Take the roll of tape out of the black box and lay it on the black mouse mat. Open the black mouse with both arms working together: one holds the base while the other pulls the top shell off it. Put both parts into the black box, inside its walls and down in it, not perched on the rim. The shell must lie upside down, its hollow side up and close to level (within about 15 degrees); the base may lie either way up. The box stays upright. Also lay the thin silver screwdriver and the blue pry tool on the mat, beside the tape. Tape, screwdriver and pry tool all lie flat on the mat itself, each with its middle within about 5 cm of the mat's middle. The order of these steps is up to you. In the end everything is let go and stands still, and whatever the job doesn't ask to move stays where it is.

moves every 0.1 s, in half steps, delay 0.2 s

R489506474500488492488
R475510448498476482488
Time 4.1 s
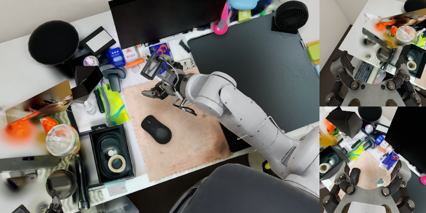C576 R495749336432559542551497586121e597742267 L416739241443557559574503568121e505738156

R467508438500470479481
R467506441500470479487
R468510439499470480481
R466506440499470480487
R467508438500470479481e469490558
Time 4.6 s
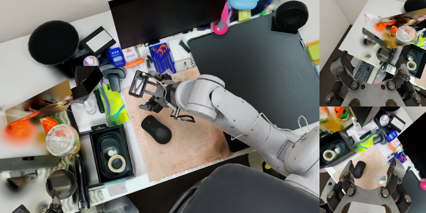C576 R489753322435572526530492595097e593741274 L416739241443557559574503568121e505738156

R466506440499470480487e468484563
R472510445500468479481
R469508445500470479487
R469510445502470477481e469432636
R475512456507470477487
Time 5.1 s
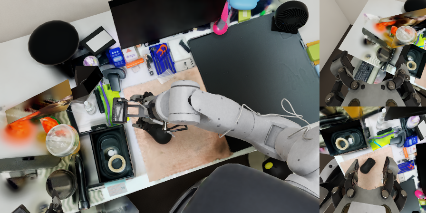C576 R481756304445584506501493600068e584738287 L416739241443557559574503568121e505738156

R472510456506470478481
R470508449503470479487e427428569
R471512455502470477480e422430554
R470516462504468477486
R470522465503476484486
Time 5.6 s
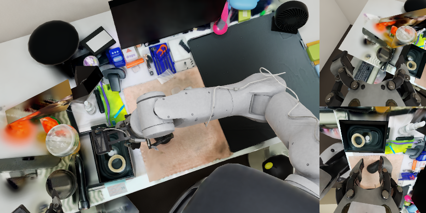C576 R474760287466594492469497595037e570721310 L416739241443557559574503568121e505738156

R474522466501486490492e450472501
R483522471498490493500e464470508
R487520491503494497500
R491520495
R493518493
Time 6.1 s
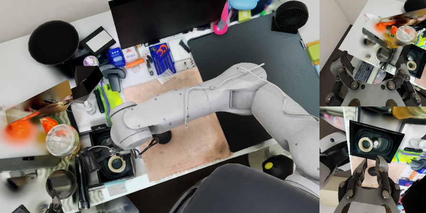C576 R469766280476596489456500590023e558713313 L416739241443557559574503568121e505738156

R495516493e489474515
R497516495e490468520
R496512507
R495512503
R494512497
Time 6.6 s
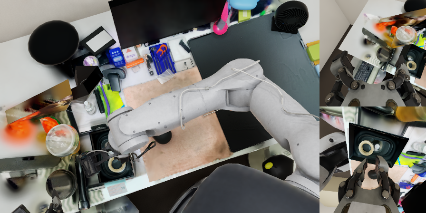C576 R468770278477597489456500590023e555710314 L416739241443557559574503568121e505738156

R497508497e492476512
R500506497e494476513
R499500510
R500500506
hold
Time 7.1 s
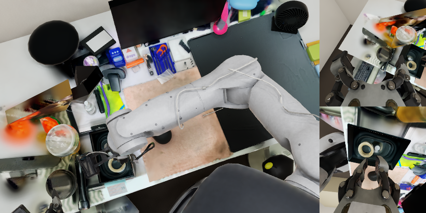C576 R467772277477597488456500590023e554707315 L416739241443557559574503568121e505738156

hold
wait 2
R498524496
R494542492
R501544490
R498536490
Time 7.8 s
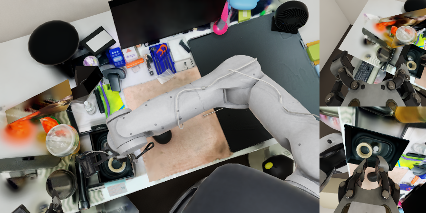C576 R466776278476596489456499590023e553708315 L416739241443557559574503568121e505738156

R497532492e491498495
R497528492e490496496
R496520499
R496516499
R498514496
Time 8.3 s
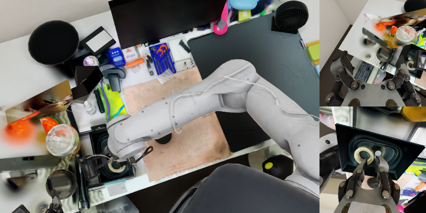C576 R465783277476597489456500590023e552709313 L416739241443557559574503568121e505738156

R500514494
R500516494
R498516496
R500514494
R501508496499500499494
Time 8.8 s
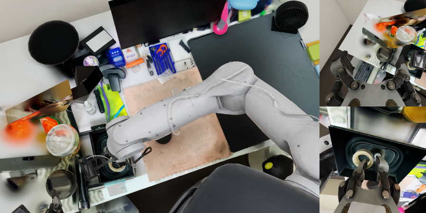C576 R464786276476597489456499590023e551710312 L416739241443557559574503568121e505738156

R501504496499500499494
R500502497500500500488
R501500496500500500490
R501500496500500500491
R501502496500500500494
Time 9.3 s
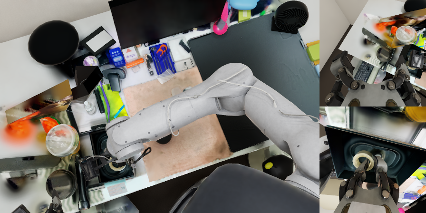C576 R464787276476597489457500590015e551710311 L416739241443557559574503568121e505738156

R501502499500500500495
R501500499500500500504
hold
hold
hold
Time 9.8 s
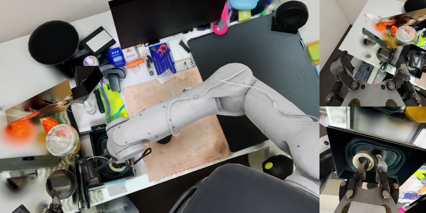C576 R464787276476597489457500590015e551710312 L416739241443557559574503568121e505738156

hold
R500472500
R500444500
R492424503
R492422506
R495424506
R499424507
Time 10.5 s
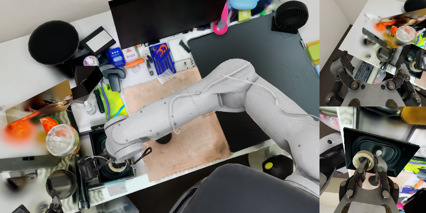C576 R465777275478597489457500590015e551707314 L416739241443557559574503568121e505738156

R518442519500506503500e517458534
R537460531500512503500e538460542
R553486545503512500500
R558500544503514500500
R560508541500516500500
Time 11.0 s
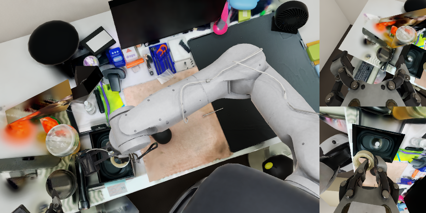C576 R472763280476597490462500593015e557700321 L416739241443557559574503568121e505738156

R563510538500514500500
R562508539500514500500e565480526
R560508541500514500500e565476523
R560506543503516500500
R560506541500516500500
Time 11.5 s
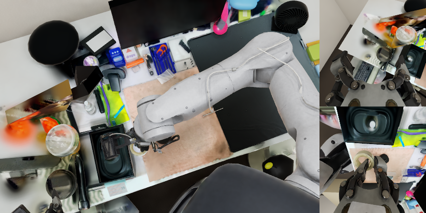C576 R486765288475597493474501597015e572698327 L416739241443557559574503568121e505738156

R563510538500514500500
R563510541501516499500
R562508539500516500500
R560508541500514500500
R563508541500516500500
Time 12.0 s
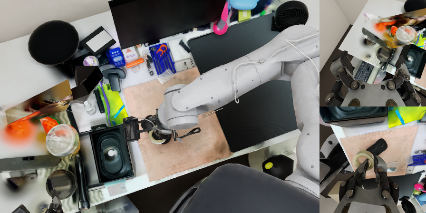C576 R501767297474597497487500599015e589694329 L416739241443557559574503568121e505738156

R562506539500516500500
R562508539501516499500
R562508539500516500500
R563508538500516500500
R566508540501516499500
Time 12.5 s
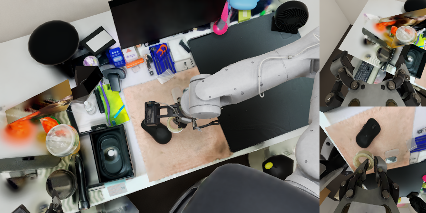C576 R516769307474597500500500600015e606689328 L416739241443557559574503568121e505738156

R564508539500514500500
R564510539499514499500
R564510539500516497500
R563508538501516499500
R564508536501516499500
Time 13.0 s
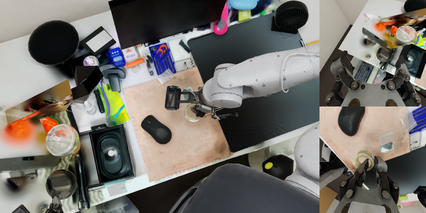C576 R531771316474596503514500599015e620681323 L416739241443557559574503568121e505738156

R566510538500516500500
R566510538499516499500
R569510540500516497500
R564508539501516499500
R566510538501516499500
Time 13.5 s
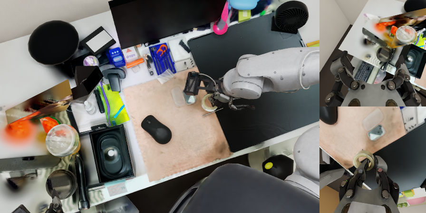C576 R548773326475596507528500596015e631672316 L416739241443557559574503568121e505738156

R566510538500516500500
R567510539499516499500
R566508540500516497500e512464484
R564508539501516499500e509466487
R567510539501516499500
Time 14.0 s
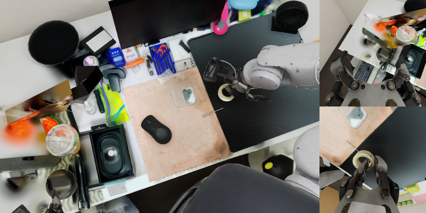C576 R561775335476596510539501592015e637666311 L416739241443557559574503568121e505738156

R567510539501516499500
R566508538501516499500
R564508536499516499500
R564508539499516499500
R565508542501516499500
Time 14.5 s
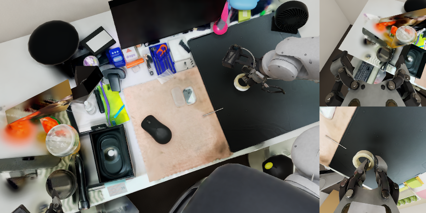C576 R578778344478597513553501585015e639660307 L416739241443557559574503568121e505738156

R564508539501516499500
R564510536500516500500
R564510536500516500500
R566510538501516499500
R557520535501514499500
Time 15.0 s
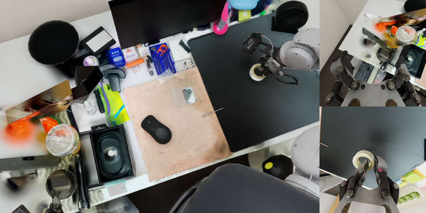C576 R592780353479597516563501578015e640658306 L416739241443557559574503568121e505738156

R547528529500510500500
R529524515500506500500
R515526508
R503530503
R501530499
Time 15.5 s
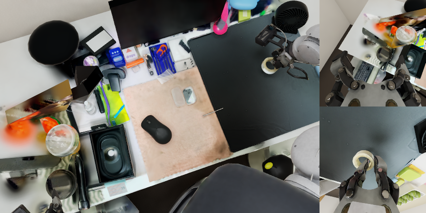C576 R604785360482597519570500572015e639660307 L416739241443557559574503568121e505738156

R501524499
R500520500
R500516500
R500512500
R500512500
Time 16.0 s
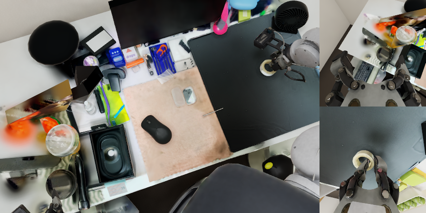C576 R604791360482597518570500572015e637664310 L416739241443557559574503568121e505738156

R499514501
R500514500
R500508500500500500514
R500504500500502500512
R501502501500502500508
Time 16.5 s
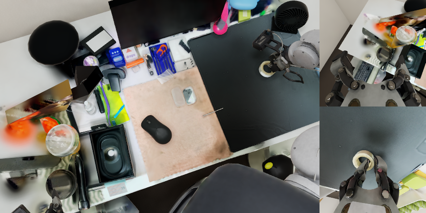C576 R604793360482597518570500572017e637665311 L416739241443557559574503568121e505738156

R500500500
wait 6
R504474496
R511448491
R501434493501496501500
R490436491501494501500
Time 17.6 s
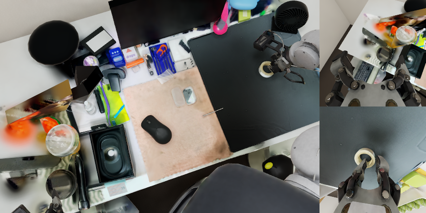C576 R605791358482597518570500571026e637664310 L416739241443557559574503568121e505738156

R463458488503486503500
R444478487504478504500
R431492484502476504500
R430496485502476504500
R427498486502474504500
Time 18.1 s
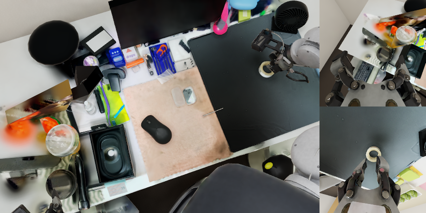C576 R596781354478596516560500580026e640658306 L416739241443557559574503568121e505738156

R428498484502476504500
R427498486500476506500
R428498484502476504500
R428496484502476504500
R427496483502476504500
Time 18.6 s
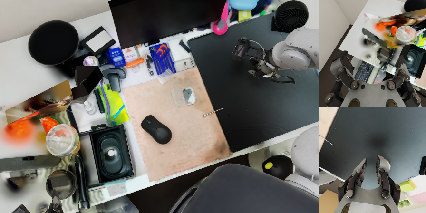C576 R580780350473595512541500591026e638662309 L416739241443557559574503568121e505738156

R427498486502476504500
R426498484502476504500
R427496486502476504500
R427496483500476506500
R428498484500476506500
